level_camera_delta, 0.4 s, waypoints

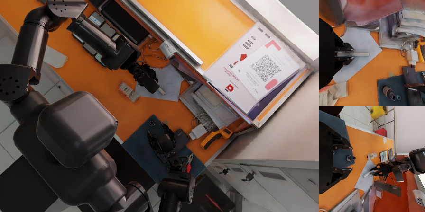R -15 1250 131, -41 50 76, 88 0 48, 59. L -27 1293 350, 42 90 -12, -70 24 -67, 19. Camera 1317, 0 98 18, 100 0 0

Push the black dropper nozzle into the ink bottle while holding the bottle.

R500500500500500500501 L491468504499501500521
